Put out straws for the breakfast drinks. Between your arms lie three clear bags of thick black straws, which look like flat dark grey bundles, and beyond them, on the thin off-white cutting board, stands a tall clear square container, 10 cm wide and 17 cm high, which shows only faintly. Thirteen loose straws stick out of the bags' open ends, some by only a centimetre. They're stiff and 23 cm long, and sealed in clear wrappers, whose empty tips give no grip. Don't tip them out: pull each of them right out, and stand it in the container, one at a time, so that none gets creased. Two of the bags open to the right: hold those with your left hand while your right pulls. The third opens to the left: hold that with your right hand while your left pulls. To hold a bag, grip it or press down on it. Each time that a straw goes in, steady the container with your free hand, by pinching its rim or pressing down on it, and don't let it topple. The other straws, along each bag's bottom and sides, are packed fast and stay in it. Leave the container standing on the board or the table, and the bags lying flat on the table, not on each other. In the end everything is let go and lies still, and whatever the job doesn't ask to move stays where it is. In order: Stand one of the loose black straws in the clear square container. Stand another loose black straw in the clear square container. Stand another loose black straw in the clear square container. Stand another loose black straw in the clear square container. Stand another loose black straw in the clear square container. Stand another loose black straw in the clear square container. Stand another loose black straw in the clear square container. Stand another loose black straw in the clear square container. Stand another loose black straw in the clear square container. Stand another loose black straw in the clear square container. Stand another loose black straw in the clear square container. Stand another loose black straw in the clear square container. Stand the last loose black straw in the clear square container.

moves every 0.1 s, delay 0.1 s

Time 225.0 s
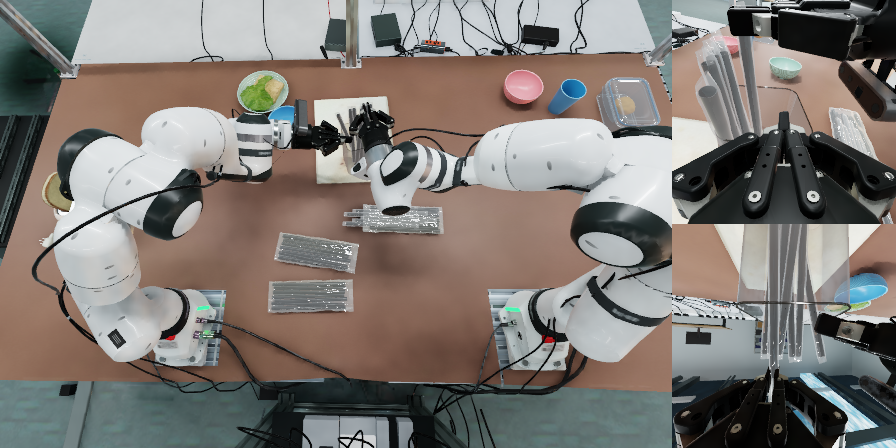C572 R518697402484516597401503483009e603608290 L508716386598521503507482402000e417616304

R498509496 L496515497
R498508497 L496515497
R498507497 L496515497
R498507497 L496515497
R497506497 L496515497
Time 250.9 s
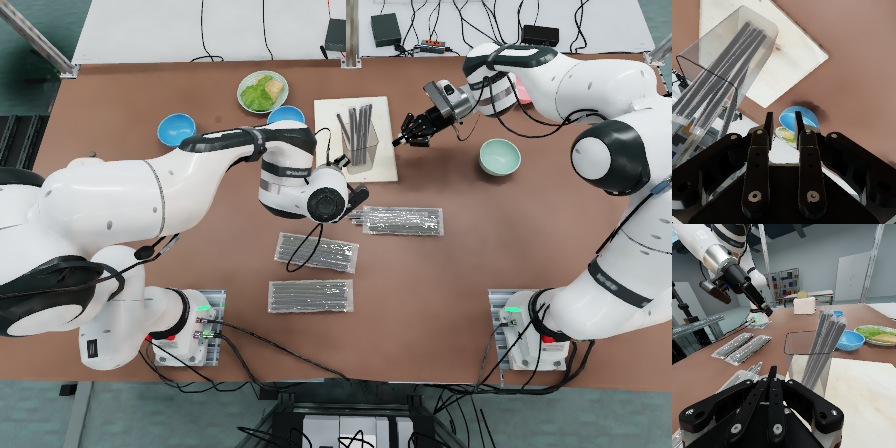C572 R540719381414535462465515593000e624619317 L490708357497580560424538447025e400596273

R517514454504487491500 L498522468477485491500
R518515454505487491500 L500525471478484492500
R518515455505487491500 L504530475479483492500
R518515455505487491500 L508534478480482493500
R518515455504486491500 L514537483482481494500
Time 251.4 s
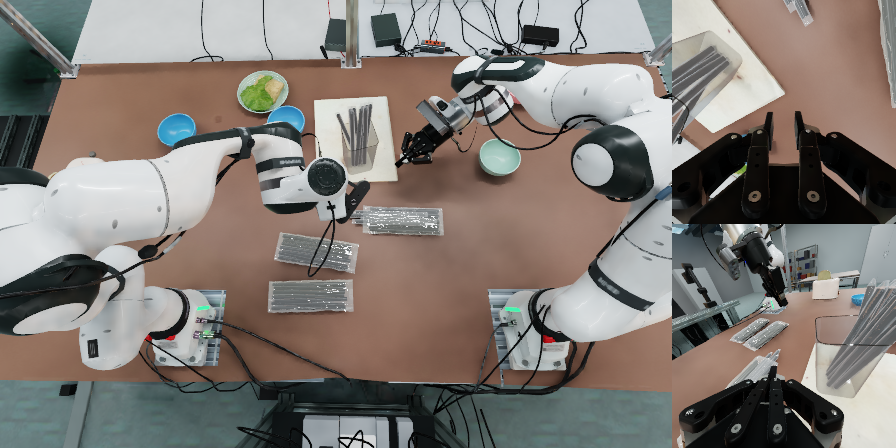C572 R542727366425545451454518587000e622617314 L489717347495593535443526422025e402597274

R518515455504486491500 L519538487483480494500
R519515455504486491500 L523541491484480494500
R519515456504487491500 L525543493485479493500
R520515456504487491500 L527544496487479493500
R520514459504488491500 L527541498489480493500
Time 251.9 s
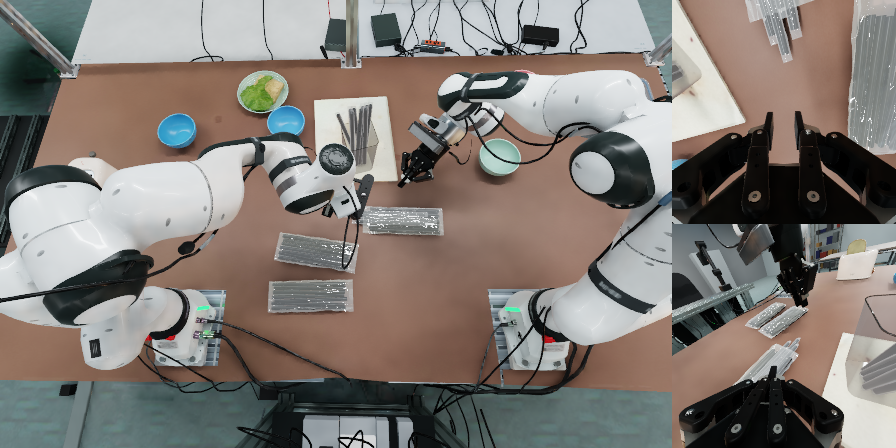C572 R545735353439554442444522580000e619615311 L493732341494599513470511405025e413602277

R518508467503490493500 L523530500492485495500
R517508472501492494500 L521524501494487495500
R517508475500494495500 L519518500495488495500
R518509478500495495500 L517515499495489495500
R516507481500495496500 L514511499496491495500
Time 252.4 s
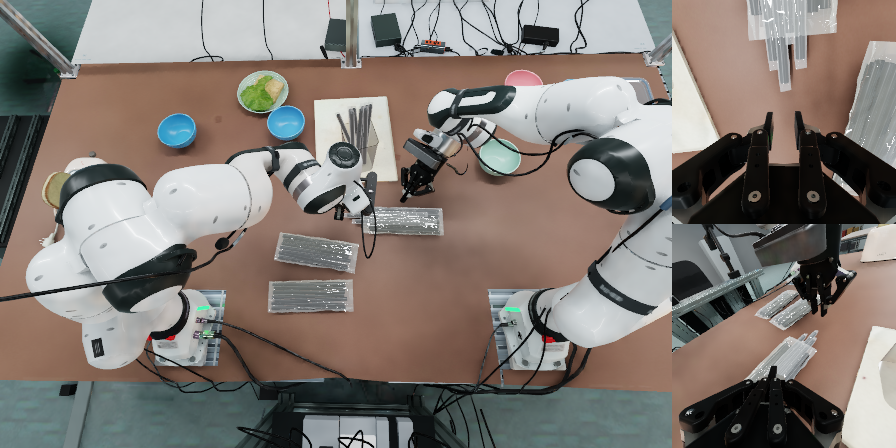C572 R547741343448559438439525575000e617614309 L498745341496600503487503401025e423609280

R515506483499496497500 L512510500498494496500
R513505486499496497500 L510509500498496496500
R513505488499497497500 L509508499499497496500
R512506489499497497500 L509508499499497496500
R511507489499497498500 L508508499499497497500
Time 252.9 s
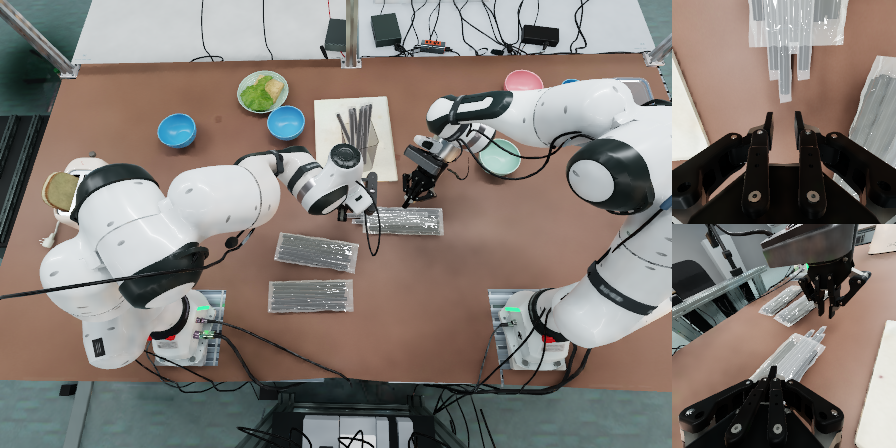C572 R549744340451559437438527574000e616614309 L500749341497600501492501400025e426612282

R511507489498497498500 L508508499499497497500
R511506490499497498500 L508507499499498497500
R510504491499497498500 L508504500499498496500
R509502493500497498500 L508501500499498496500
R509500493500497498500 L507499500499498496500
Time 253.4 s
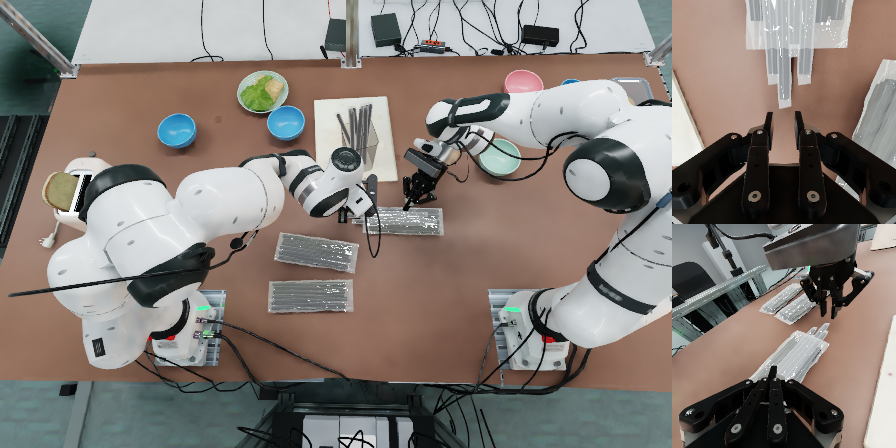C572 R550746338451559436439529573000e616615310 L500752341497600501493501400025e428613282

R509500494500497499500 L507498500499498497500
R509500493500497499500 L507498499498498497500
R508499494500497499500 L505498499499499497500
R505498495 L503499500
R503496496
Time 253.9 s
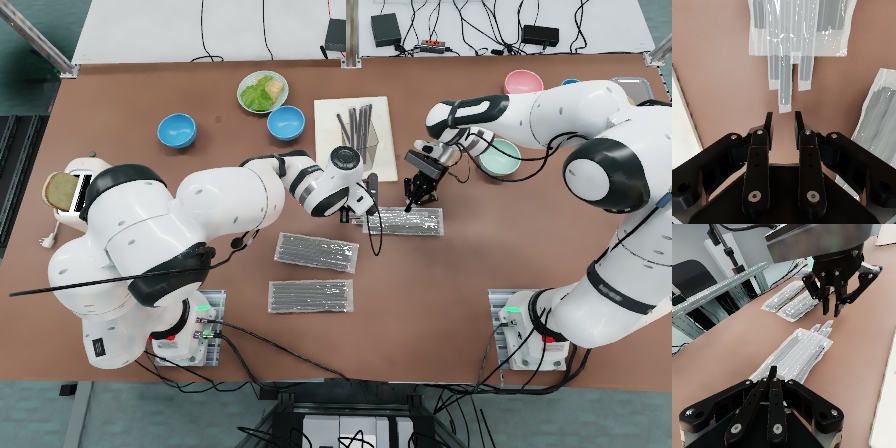C572 R552747337453560435438530572000e616615310 L502752341499600500495500400025e428613282

R501496498
R501495498
R501496499
R501496499
R501498500
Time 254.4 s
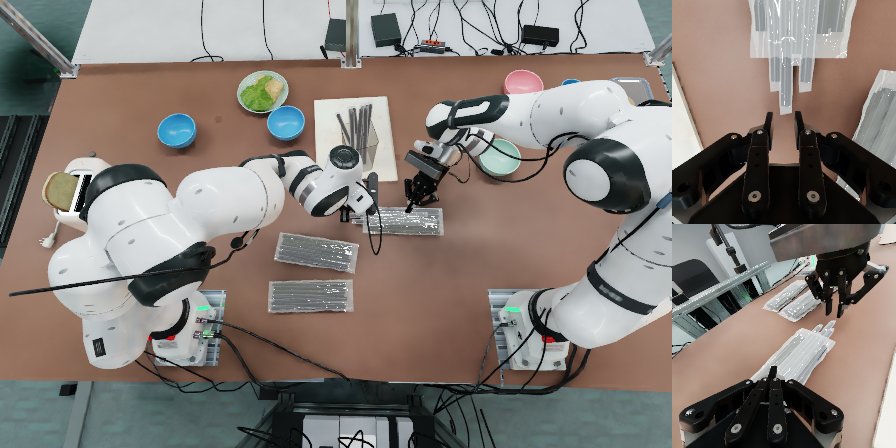C572 R552746337454560434437530572000e616615310 L502752341500600500495500400025e428613283

hold
hold
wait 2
R501506497498500500500 L499509498
R503512493497500499500 L500519498
R504515492496500499500 L503526498
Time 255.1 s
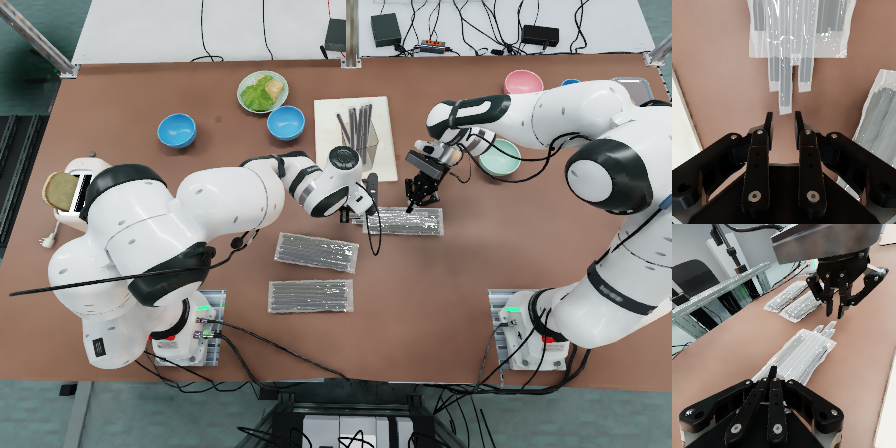C572 R552746336454559434437530571000e616614310 L502753341500600500494500400025e428614283

R503518492496500498500 L505530498
R502518494496500499500 L510524500
R501518495497500499500 L515515501
R501517496497500499500 L515506503
R501516497497500499500 L513500504
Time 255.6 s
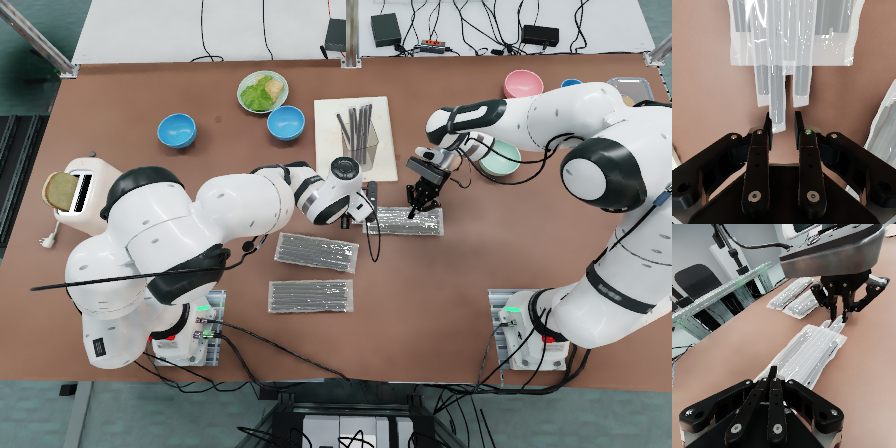C572 R554750332455558432437534570000e616616311 L503762339500600500494500400025e432618284

R500514498 L509498504
R500513499 L506498503
R500513499 L504499502
R500513499
R500513500 L499502500499499501474
